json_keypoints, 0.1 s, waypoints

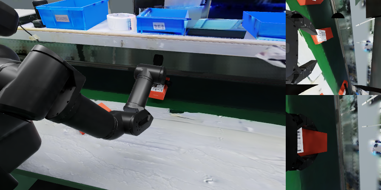R 685 -306 55, 75 7 -66, 8 -100 0, 91. L 375 347 107, 79 -21 -58, -25 -97 0, 108. Camera -160 -541 624, 73 31 -60, 39 -92 0
{"right": {"points": [595.4, -313.8, 134.9, 680.2, -250.7, 55.5, 689.5, -361.1, 55.1]}, "left": {"points": [280.7, 371.7, 176.6, 358.8, 285.0, 106.7, 391.4, 408.6, 106.8]}}

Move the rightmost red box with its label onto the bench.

{"right": {"points": [524.0, -304.8, 131.3, 605.5, -248.9, 51.2, 618.9, -332.2, 51.1]}}
